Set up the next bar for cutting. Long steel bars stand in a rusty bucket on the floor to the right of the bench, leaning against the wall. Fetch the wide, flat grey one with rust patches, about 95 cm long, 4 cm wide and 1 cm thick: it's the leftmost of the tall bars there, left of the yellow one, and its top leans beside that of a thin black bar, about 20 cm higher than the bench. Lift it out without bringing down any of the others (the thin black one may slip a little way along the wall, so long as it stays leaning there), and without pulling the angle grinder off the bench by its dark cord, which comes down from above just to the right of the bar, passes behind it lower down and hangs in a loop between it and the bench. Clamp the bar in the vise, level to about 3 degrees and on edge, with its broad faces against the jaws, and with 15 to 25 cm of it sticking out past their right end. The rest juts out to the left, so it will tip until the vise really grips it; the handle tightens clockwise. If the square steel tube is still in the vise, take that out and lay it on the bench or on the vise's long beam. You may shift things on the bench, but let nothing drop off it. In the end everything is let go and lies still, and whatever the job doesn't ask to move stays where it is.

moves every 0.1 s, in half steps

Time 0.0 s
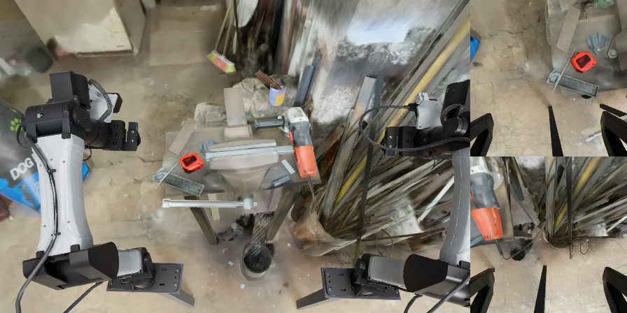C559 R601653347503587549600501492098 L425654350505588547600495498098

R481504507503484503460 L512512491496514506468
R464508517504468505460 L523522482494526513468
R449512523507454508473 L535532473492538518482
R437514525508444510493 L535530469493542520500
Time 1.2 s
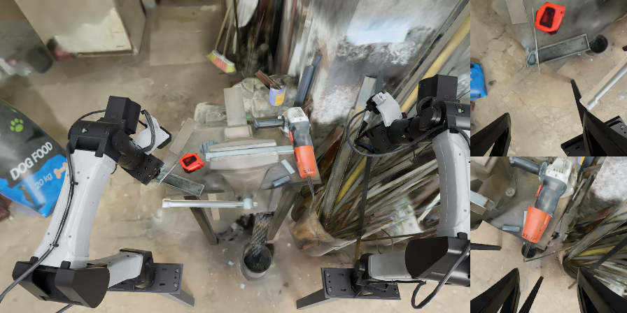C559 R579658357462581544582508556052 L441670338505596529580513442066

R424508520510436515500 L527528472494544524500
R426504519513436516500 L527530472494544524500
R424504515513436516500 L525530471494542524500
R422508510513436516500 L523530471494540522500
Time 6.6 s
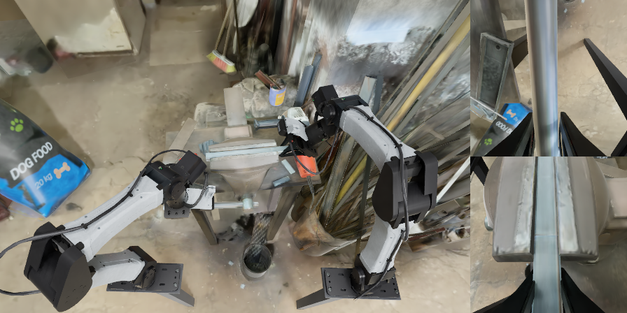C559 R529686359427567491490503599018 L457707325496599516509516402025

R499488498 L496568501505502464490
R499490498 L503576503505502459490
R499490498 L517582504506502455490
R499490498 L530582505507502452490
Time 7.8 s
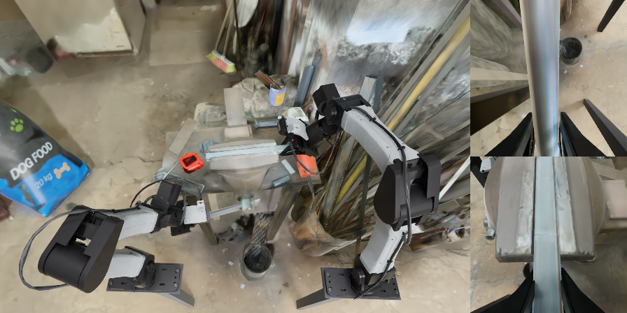C559 R530684359427568493492501600019 L465739326543587523521515403025

R497502499495498504490 L619490513508506434490
R497502499495498504490 L608482511507506441490
R497496499495498504490 L615472512506508435490
R497492499 L623462511508508428490
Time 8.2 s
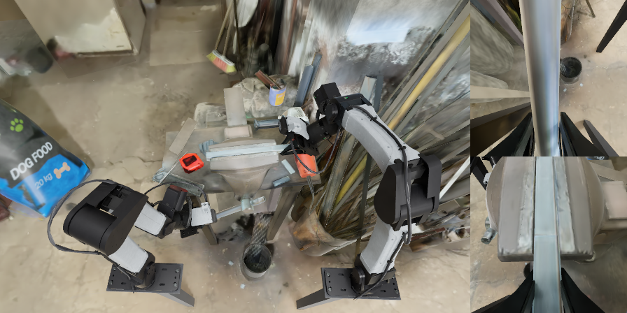C559 R530683359427568493492502600019 L474744327556579526524514404024

R497496497 L610458510506510435490
R495486498 L588446510506510446490
R493478499 L571438506506512457490
R493464499 L564440504504512462490
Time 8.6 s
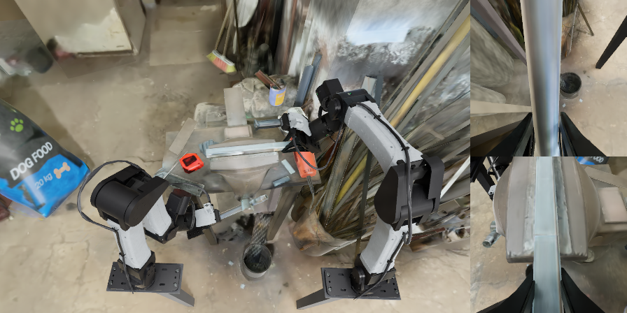C559 R530678359426566492493503600019 L479745328563573527527513404024

R494470500 L560444504503512464490
R497486503501496497490 L558448505503512464490
R500504504502494495490 L553450504504512466490
R500512506503494492490 L546454503503510471490
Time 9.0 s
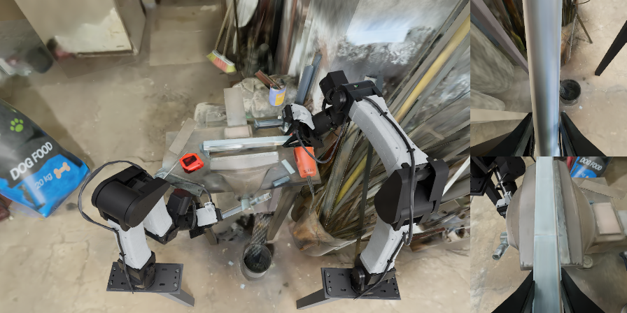C559 R530670358424564491493505600019 L483742328568568527526512404024

R499514509505494491490 L538462502501510476490
R498514512506494493490 L529472501501508482490
R497516514506494493490 L520480501501508487490
R498516516506494493490 L515486500501506491490
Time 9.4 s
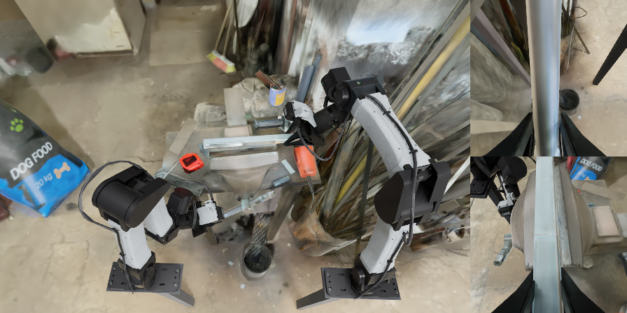C559 R530666357424564491493505600019 L486739328573563526526511404025

R498518516506494493490 L511490500501506493490
R499524518505494491490 L506494500
R497534519503494492490
R497540519503494492490
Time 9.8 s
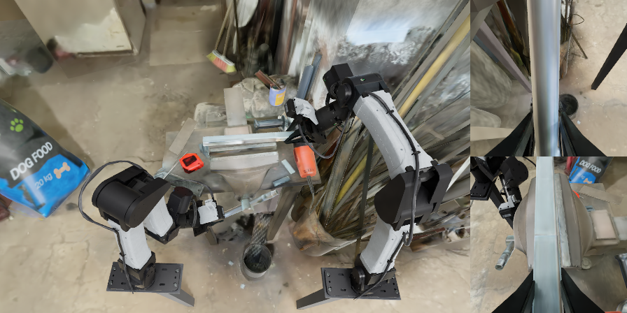C559 R530664357423564492493505600019 L487738328575561525525510404025

R497544520503494492490
R497544520505494491490 L497504499
R496544521505494491490 L496504500
R497542520505494491490 L496506500
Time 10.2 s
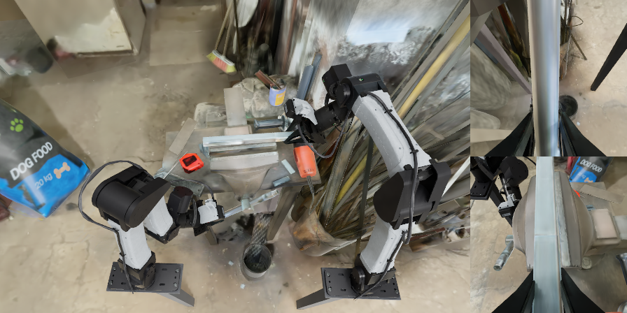C559 R530665358424564491493505600019 L488738328576560525524509403025

R499536518506496493490 L496506500
R502524510506496493490 L496506500
R503514503504498494490 L496506500
R502508499 L496506500
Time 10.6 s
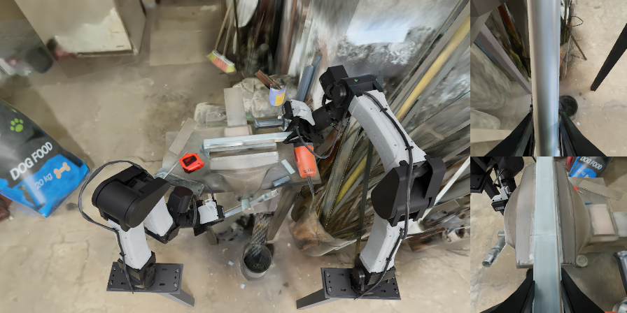C559 R530669360425566492491503600019 L488738328576560525524509403024

R501504497 L496506500
R499502496 L496506500
R499502496 L497504499
R499500496 L497504499
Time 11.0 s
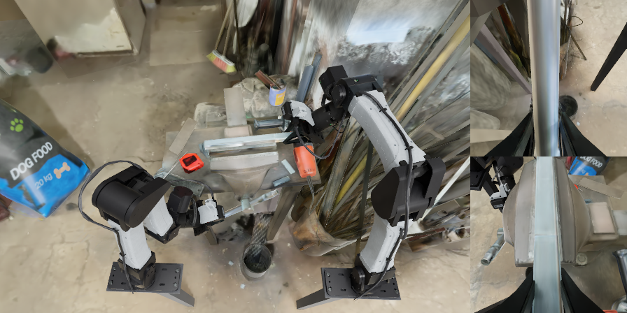C559 R530669360426567492491502600019 L488738328576560525524509403024

L497504499
L496504500
L496504500
R494500528498510501490 L493498499500500511490
R486500557498518501490 L490490497499500518490
R481498583500526500490 L488486498498498522490
R480496601503530501490 L486478497499498529490
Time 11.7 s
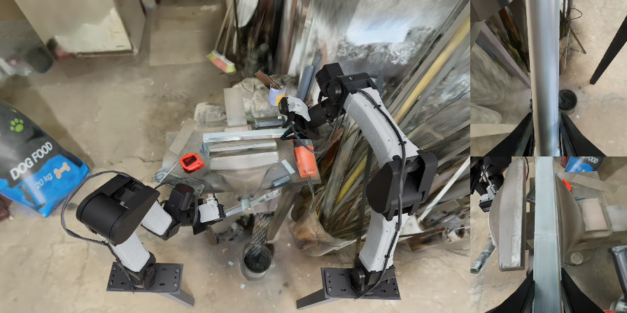C559 R528671366426567495498506600019 L487736328572566523523510403025

R481494603505532502490 L484474498498498533490
R480494601505532502490 L481474497497498536490
R480500601505534502490 L481472497498498538490
R477506604507536501490 L482472499499498539490
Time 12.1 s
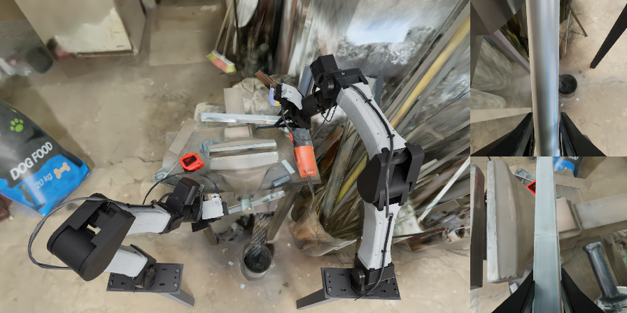C559 R525674380426567504512507599019 L485731328560577522521512403025

R476508602507534501490 L484472498499498539490
R476510607510536503490 L484472498497498542490
R477512608512536502490 L482470499497498542490
R479512608512536504490 L482470499497498542490
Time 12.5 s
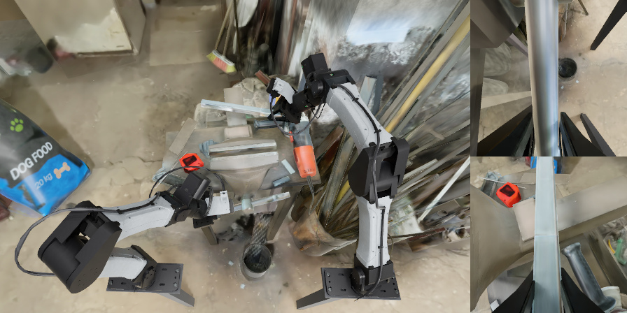C559 R522680392429569514527509596019 L485727328547586520518513402025

R477510610514536503490 L480470497500498543490
R476510613517536504490 L478468498501498545490
R477506610517536504490 L480468499501498545490
R479512608517534504490 L483468500500498543490
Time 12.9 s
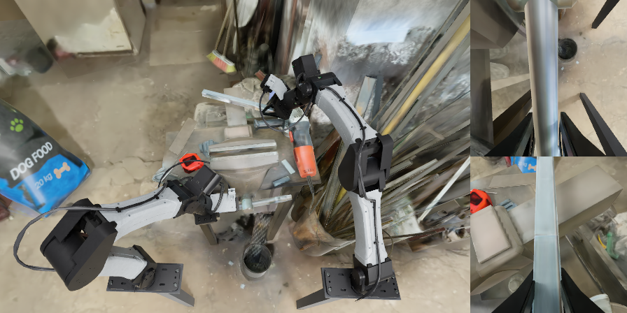C559 R518688404432570523541510591019 L484722328530594518515514402025

R480518605517532504490 L483468500500498543490
R484510590519528503490 L483474500502498536490
R486520579519524503490 L481482501502498527490
R488526572521522504490 L480490499504500520490
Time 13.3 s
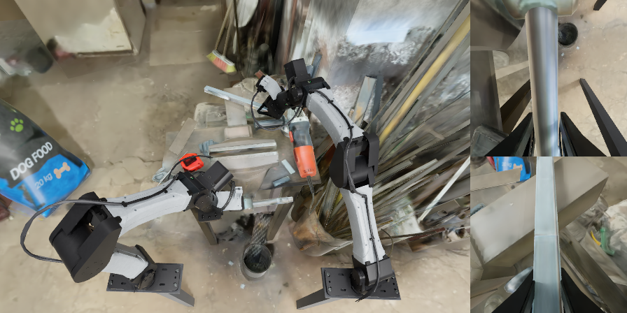C559 R516697413436571530550510586019 L484719328519597516513514402025

R489510563522516506490 L483492500504500516490
R492510551519512505490 L483492500505500513540
R497508542517510504490 L481494501505500513540
R500510537514508503490 L480486499505498513534
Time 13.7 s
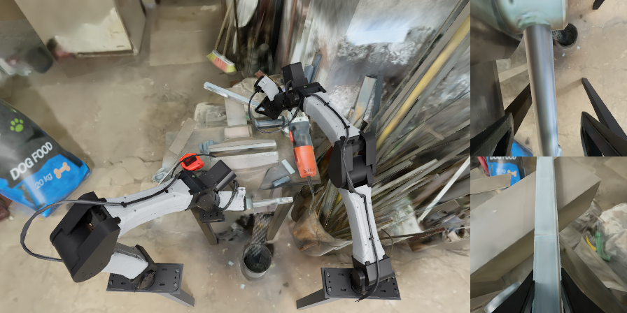C559 R515700416435568534552507585018 L485717328519597517509515402063

R502510532513508499490 L466488496503490514500
R504508526510508498490 L462466491501488513500
R504510526508508499490 L464448491502488510500
R505510524508508499490 L466440490504488509500
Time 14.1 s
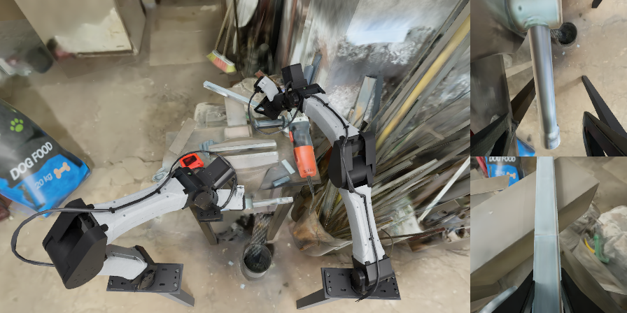C559 R514700417434567536552506585018 L484709327519597517508516402065

R507510523508508499490 L467466492502488510500
R506510521508508499490 L463480489499488513500
R508508520506508498490 L462488491497486514500
R509506518503508497490 L465484494499486513500
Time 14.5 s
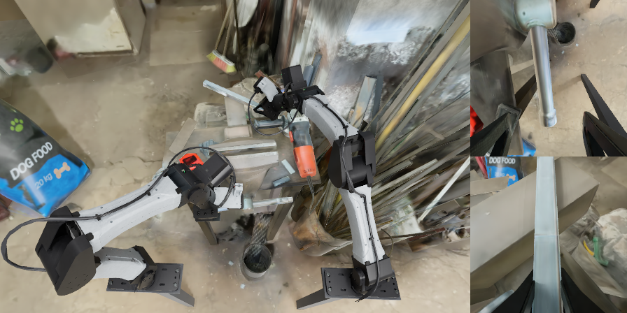C559 R514701418434565536552505585018 L483703325518597517507516401065

R509504518503510497490 L471482499502486510500
R509504518503510497490 L472486500502486510500
R509506518503508497490 L472492500502486510500
R509506516503508497490 L475494502502486510500
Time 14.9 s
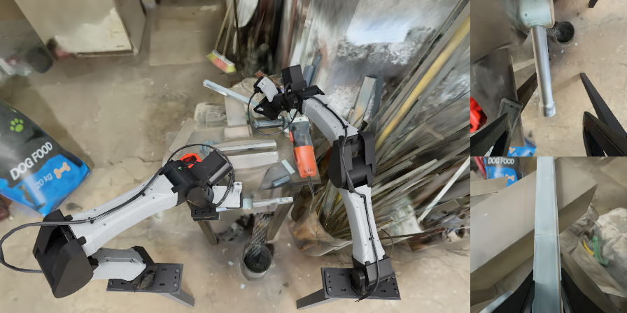C559 R514701418434565537553505585018 L482699324518597516507515401065

R507504512503506497490 L475492502502486510500
R506504510 L475492503503486507500
R505504507 L476496505503484507500
R501504504 L476502505503484507500
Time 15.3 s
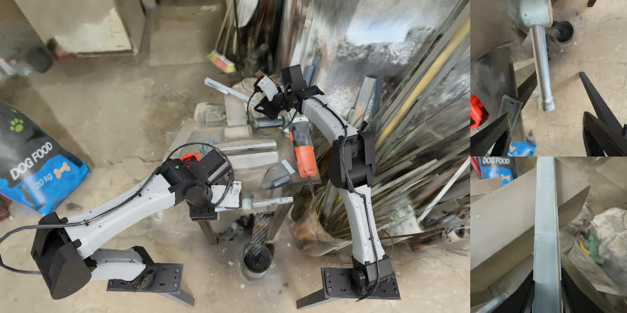C559 R514701419436566540555503584018 L481696323518597516506515401065

R500504500 L479508506503484507500
R499504498 L480510508503486507500
R499504498 L480510510503486507500
R499504498 L480510510503486507500
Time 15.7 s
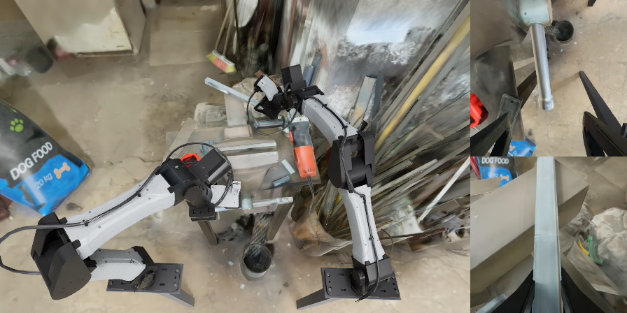C559 R514701420436566540555503583018 L481696323517597516507515401065

R501504497 L484508509503486507500
R501504497 L487508505502490506500
R500504496 L490510502500494504500
R499504496 L491508499
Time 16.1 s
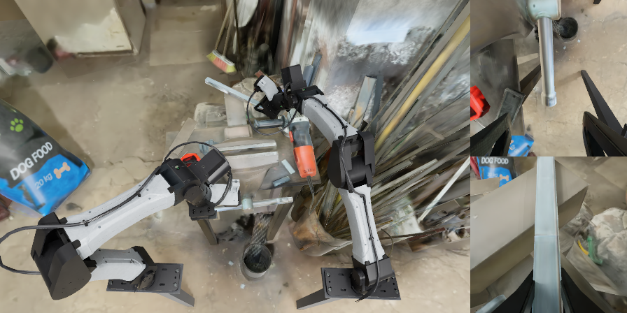C559 R514701420436566540555503583018 L480696324515597519511517402065

R499504496 L494508496
R501504497 L497508497
R501504497 L499506496
R501504497
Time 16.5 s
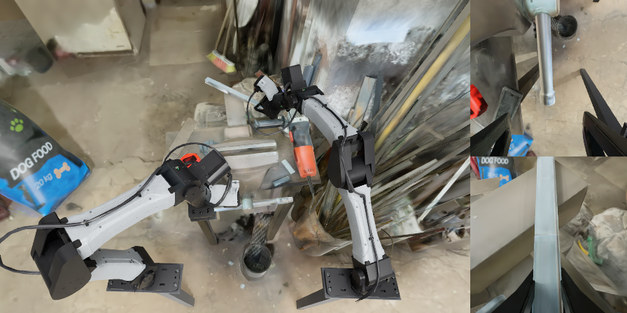C559 R514701420436566540555503583018 L479697323514597518512517402065

R501504497
R501504497
R501504497
R499504498500500500520 L490472502
R501504497500500500520 L479444502502500499500
R501504497500500500518 L478432504
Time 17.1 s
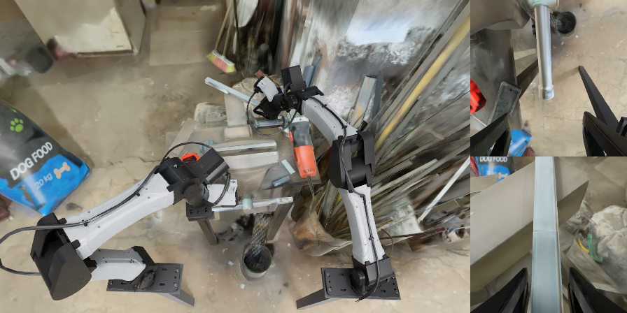C559 R515703420437567540556503583037 L477695323512598517513516402065

R499490498 L477414512507500491490
R499476498 L469412515509502490490
R499472498 L470426512507502491494
R518448486503500503500 L467418515509504486500
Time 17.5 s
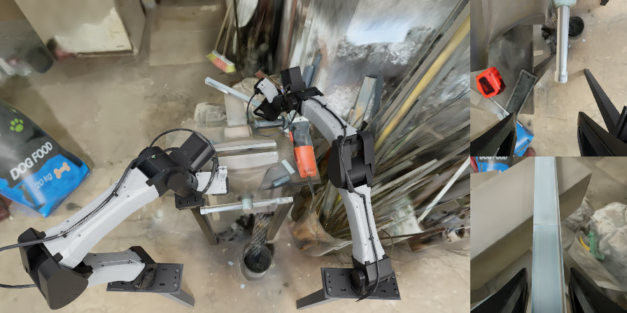C559 R515704419438568539556504583038 L472683327515596523517520403056

R536422477503502503500 L463412521510504481500
R555406465506510504526 L462406528513504478500
R573396456508518503526 L467406526514506475500
R565398463512518504513 L479424517511510478500
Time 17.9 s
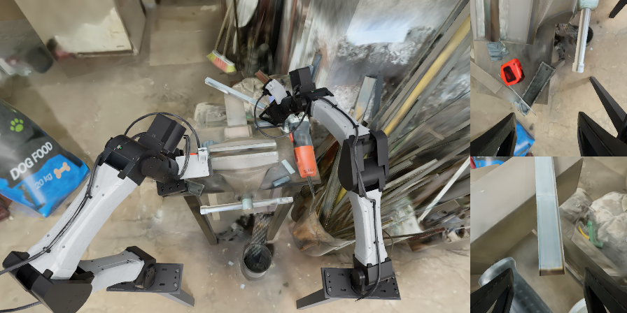C559 R523700413441570540560506579063 L464671333522593530524524406056

R563406468516522502500 L484430515510510481500
R563410475519526503500 L484430515512510480500
R572414471519532503500 L484426519513510478500
R578406475523536504500 L483426522513508478500
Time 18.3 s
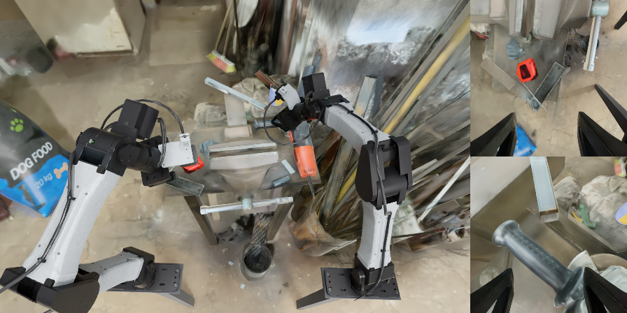C559 R534697404448573545570506571063 L459661336529589535528527408056

R580400479526536505500 L485426521513510478500
R579400477527536504500 L486428523511510478500
R555412491524526506500 L497448514509512484500
R556420488524528506500 L499448513510512483500
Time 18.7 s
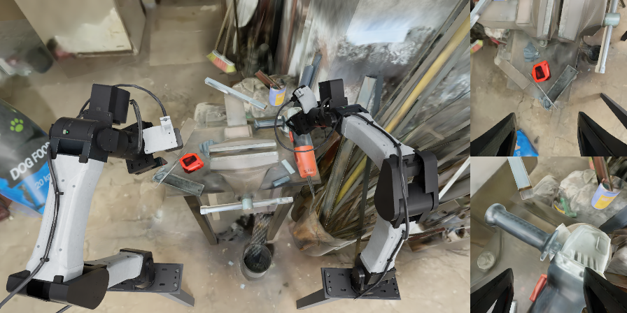C559 R545691399457571556580502560063 L454652340534585540531530410056

R561428484521530504500 L494444513510512481500
R576434470520534503500 L484428524513508480500
R583434471522534502500 L483422526515508479500
R585440475525534503500 L486424523514510477500
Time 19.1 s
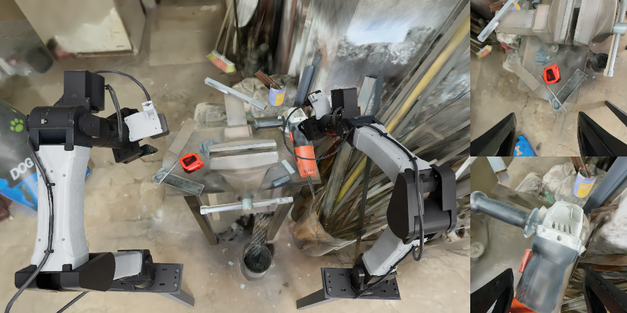C559 R556690393467571562588500547063 L449643345539580545535532412056

R580450479523532504500 L488428520514510477500
R577468482522530502500 L499450509510512481500
R576478485522530502500 L513470499507512486500
R576486485522528502500 L519484494504512490500
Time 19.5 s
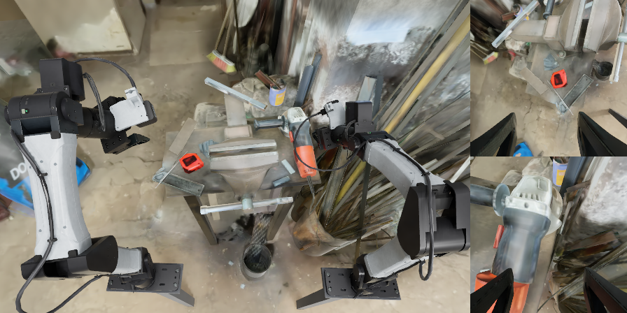C559 R569694387478571567594498534063 L446637347544576547537532413056

R554472496522520502500 L516486498505510491500
R554470500527520502500 L513486499506508493500
R556470499529520501500 L513486499506508493500
R567484490526524500500 L509488501505506496500
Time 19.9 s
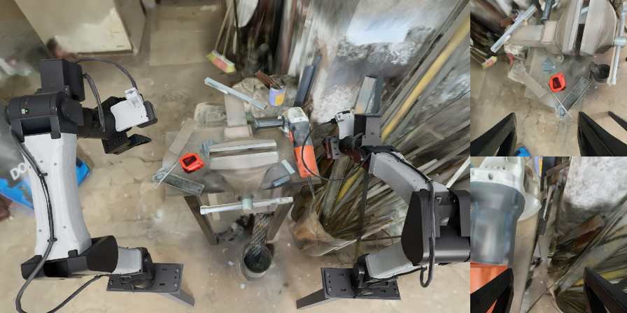C559 R578700383485571569597497524063 L447637346547575546535532412056

R554474500524520501500 L505490502506504498500
R555472502526520500500 L501492504
R558474500528520500500
R572486493525524498500
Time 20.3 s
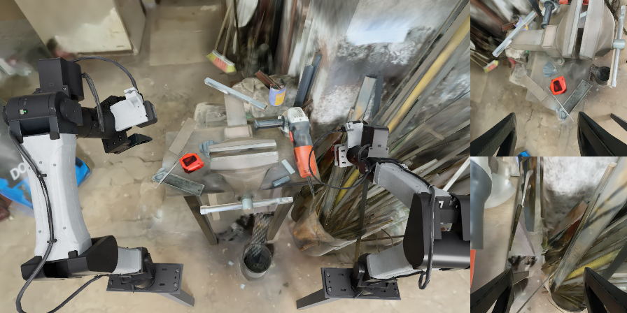C559 R587706379493570571599496513063 L448636346549574547534533412056

R556478499523518499500
R555476504525518498500
R557478503527518498500
R571492493526522496500
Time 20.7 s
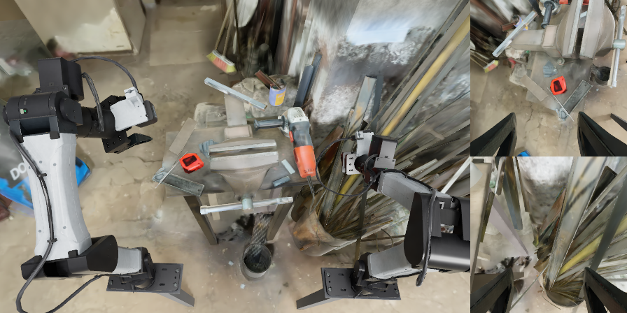C559 R597711375501569572600496503063 L448636347549574547534533412056

R554484500525518497500
R549490509524518495500
R546502514524520495500
R549516510522522496500
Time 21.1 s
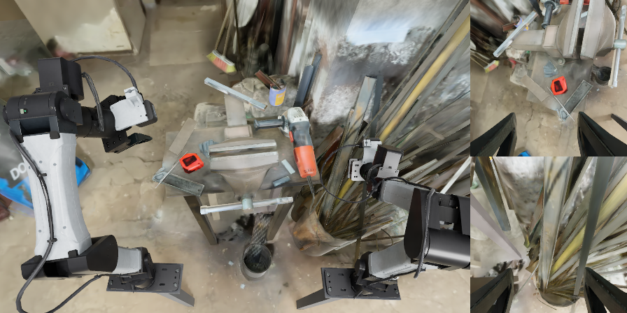C559 R604718372508567574600494494063 L448636347549574547534534412056

R538534513520522496500
R526532526522520496500
R518528534526520494500
R509526539526520494500
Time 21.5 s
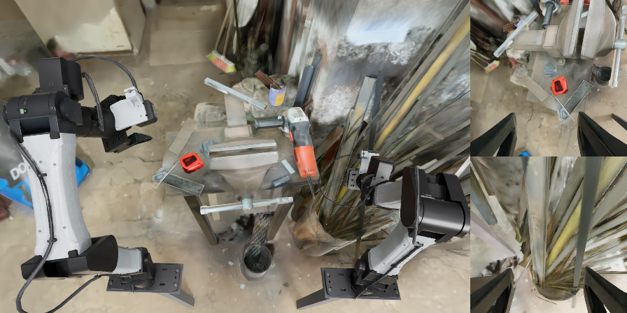C559 R607732370516569570599493484063 L448636347549574547534534412056

R499524546528518495500
R495526552530518494500
R500504548530516494500
R502502553530516494500
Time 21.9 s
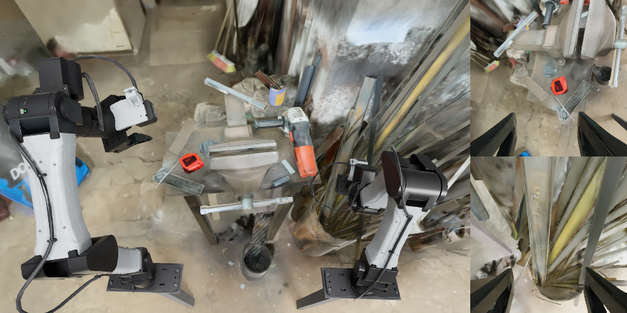C559 R605746371521569569597491479063 L448636347549574547534534412056

R503500561533518496500
R499516561531518496500
R498510548525514498500
R499500546525514498500
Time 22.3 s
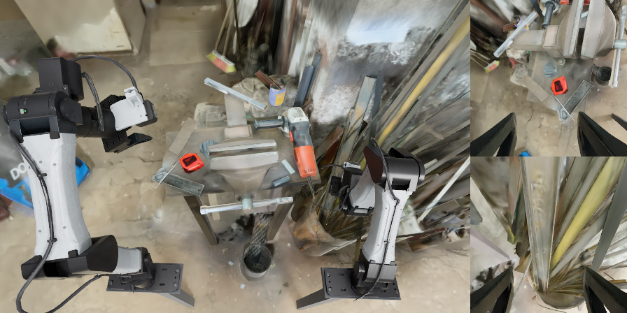C559 R604755374526567569596491473063 L448636347549574547534534412056

R502490549527514498500
R500494548525512497500
R498496538521510498500
R501490534519510499500
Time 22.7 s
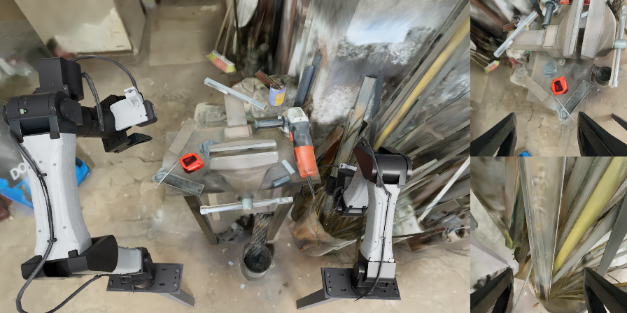C559 R603760376530565570595490469063 L448636347549574547534534412056

R501484534519510499500
R501482534519508499500
R499484530517506500500
R499488529517506500500
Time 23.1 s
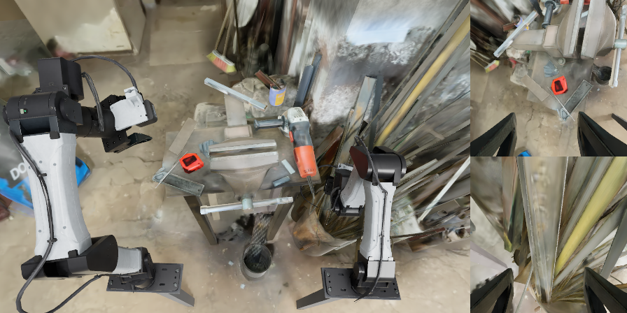C559 R603762377532563570594490467063 L448636347548574547534534412056

R499488529517506500500
R499482529517506500500
R500476526515504500500
R502470525515504500500
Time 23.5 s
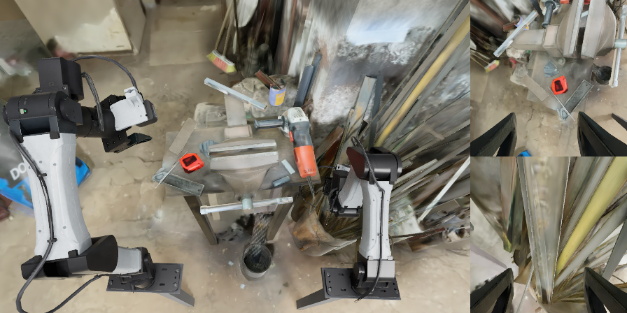C559 R603764378533563570593490465063 L448636347548574547534534412056

R502470527515504500500
R502470525515502500500
R502470525514502499500
R501472523513502499500
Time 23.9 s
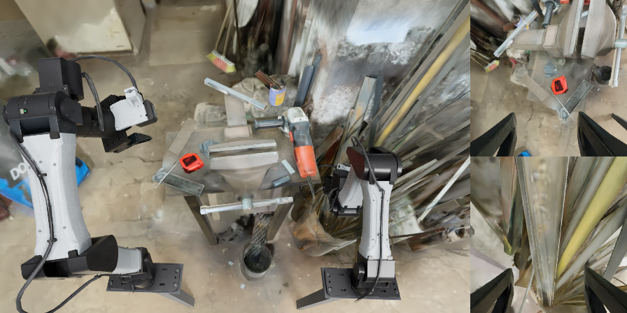C559 R603763379533561572593491464063 L448636347548574547534534412056

R501478519511502500500
R499482513508500499500
R499486509
R499490507
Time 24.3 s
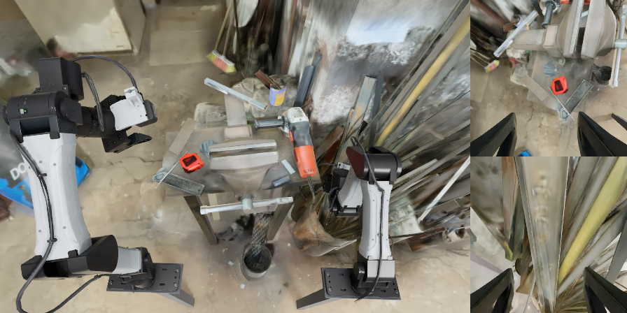C559 R603761380534559574593492464063 L448636347548574547534534412056

R500494504
R499494503
R499494503
R501496502
hold
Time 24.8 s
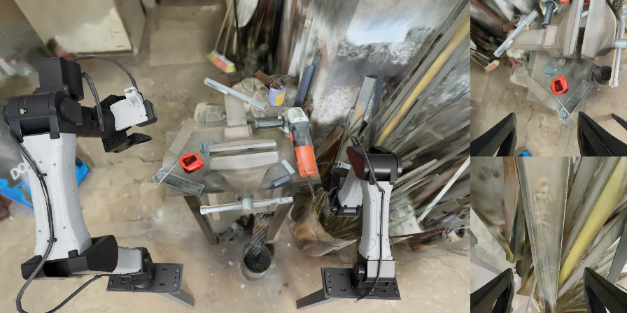C559 R603760381534558574593493463063 L448636347548574547534534412056

hold
hold
R510520520
R522536543
R522544545
